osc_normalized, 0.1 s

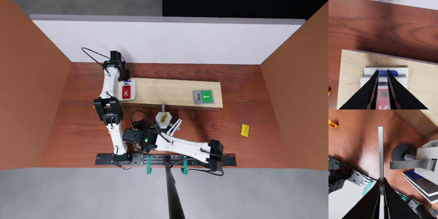R 122 115 176, 23 11 -97, 52 -85 2, 7. L 534 303 117, 33 3 -94, 12 -99 1, 16. Camera 23 32 896, 34 -1 -94, 1 -100 1

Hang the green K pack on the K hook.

[-0.004, -0.001, -0.002, -0.004, 0.001, 0.001, 1.00, 0.000, 0.000, 0.000, 0.000, 0.000, 0.000, 0.68]
